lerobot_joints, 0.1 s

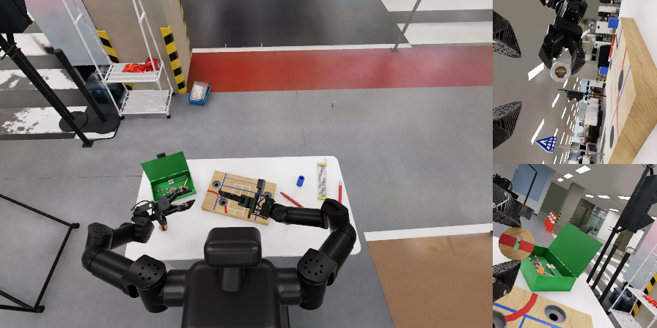R joints -68 -41 106 -100 -128 -13 16, 476 82 168, 43 89 -16, 33 -32 -89, 43. L joints -70 65 -123 -80 -84 52 55, 453 215 196, 38 -93 3, 92 37 -15, 57. Camera -108 -42 1327, 55 -1 -84, -2 -100 -1
{"right_j1.pos": -68.0, "right_j2.pos": -40.7, "right_j3.pos": 106.5, "right_j4.pos": -99.9, "right_j5.pos": -127.9, "right_j6.pos": -12.7, "right_j7.pos": 16.0, "right_grip.pos": 46, "left_j1.pos": -69.7, "left_j2.pos": 65.4, "left_j3.pos": -123.5, "left_j4.pos": -79.8, "left_j5.pos": -84.0, "left_j6.pos": 51.5, "left_j7.pos": 55.3, "left_grip.pos": 60}

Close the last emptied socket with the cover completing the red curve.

{"right_j1.pos": -69.7, "right_j2.pos": -40.4, "right_j3.pos": 108.2, "right_j4.pos": -101.0, "right_j5.pos": -123.7, "right_j6.pos": -14.1, "right_j7.pos": 10.3, "right_grip.pos": 0, "left_j1.pos": -72.9, "left_j2.pos": 73.4, "left_j3.pos": -125.1, "left_j4.pos": -86.7, "left_j5.pos": -86.4, "left_j6.pos": 47.2, "left_j7.pos": 50.2, "left_grip.pos": 61}
